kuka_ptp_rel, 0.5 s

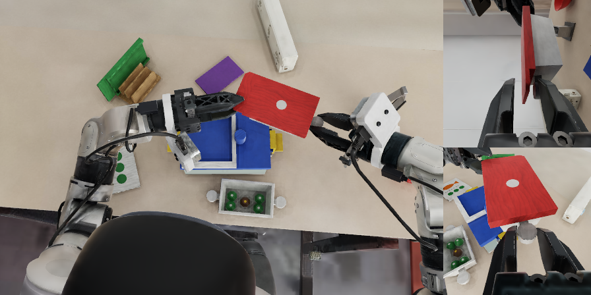R joints -22 -66 0 -7 47 28 55, 305 -144 150, 39 80 -46, 90 -44 0, 20. L joints -34 19 1 9 44 -62 -32, 311 -10 164, 34 -94 -1, 1 1 -100, 23. Camera 76 -27 682, 30 5 -95, 17 -99 0

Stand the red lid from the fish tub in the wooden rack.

R: PTP_REL {A1 -0.02, A2 0.00, A3 0.00, A4 0.01, A5 0.02, A6 0.05, A7 0.00}
R: GRIP(0.0)
L: PTP_REL {A1 0.02, A2 0.00, A3 -0.21, A4 -0.57, A5 -0.33, A6 0.77, A7 -0.45}
L: GRIP(0.0)
